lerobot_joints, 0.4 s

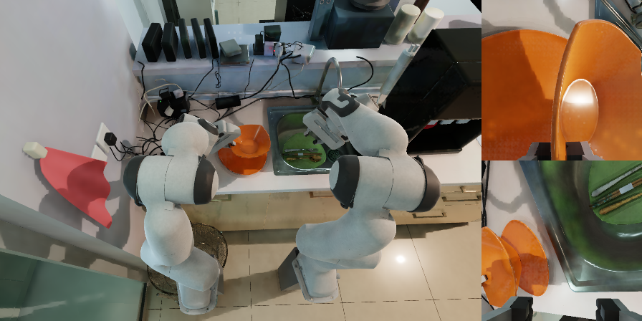R joints -17 -2 0 -135 42 115 30, 467 -288 176, 4 61 -79, -43 -70 -57, 45. L joints -29 12 18 -131 -67 131 82, 511 60 109, 4 -67 -74, 3 -74 67, 8. Camera -143 48 1095, 50 -2 -87, -9 -100 -2
{"right_j1.pos": -17.0, "right_j2.pos": -2.1, "right_j3.pos": 0.2, "right_j4.pos": -134.6, "right_j5.pos": 41.9, "right_j6.pos": 115.4, "right_j7.pos": 29.7, "right_grip.pos": 57, "left_j1.pos": -28.9, "left_j2.pos": 11.7, "left_j3.pos": 18.0, "left_j4.pos": -130.7, "left_j5.pos": -66.7, "left_j6.pos": 130.6, "left_j7.pos": 81.9, "left_grip.pos": 10}

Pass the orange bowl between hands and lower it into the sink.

{"right_j1.pos": -11.6, "right_j2.pos": -10.1, "right_j3.pos": 3.4, "right_j4.pos": -142.3, "right_j5.pos": 52.3, "right_j6.pos": 116.3, "right_j7.pos": 12.0, "right_grip.pos": 57, "left_j1.pos": -32.0, "left_j2.pos": 2.0, "left_j3.pos": 16.5, "left_j4.pos": -135.6, "left_j5.pos": -58.7, "left_j6.pos": 129.1, "left_j7.pos": 76.2, "left_grip.pos": 0}
